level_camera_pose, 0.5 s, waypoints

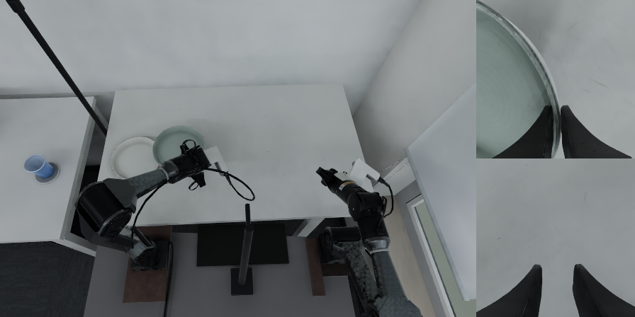R 287 799 365, -9 74 67, 82 44 -37, 23. L -151 858 421, -22 91 34, 46 41 -79, 5. Camera 952, 1 88 47, 100 -1 0
R572700341491574567582544463023 L462714355478591534546541421005

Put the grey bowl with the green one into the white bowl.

R572700341491574567582544463024 L434717361466592521574540446000
